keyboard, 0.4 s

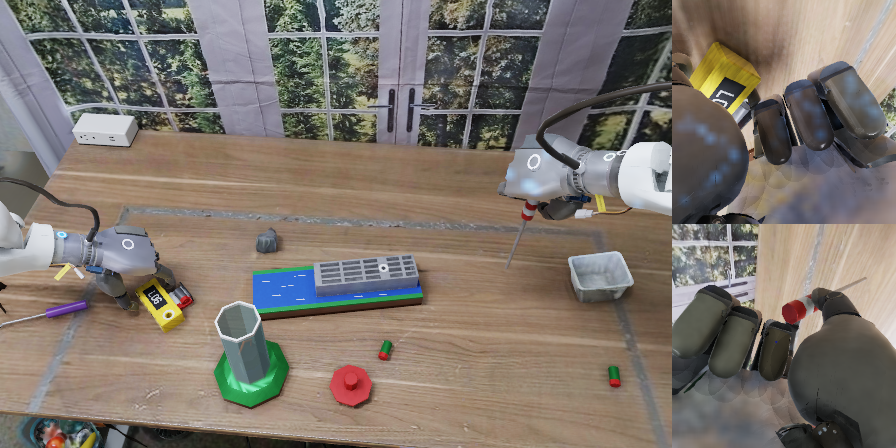R 302 593 544, 38 81 45, 67 9 -74, 12, tips -52 -152 228, -54 -177 230, -27 -144 133, -6 -146 124, 10 -148 125. L -361 857 553, -10 99 11, 72 0 69, 58, tips -71 130 225, -70 201 225, -29 150 123, -9 152 120, 9 156 115. Camera 878, 0 76 65, 100 0 0

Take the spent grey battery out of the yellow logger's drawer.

R> x12 L> d5 r42 s5 q5 l1 z2
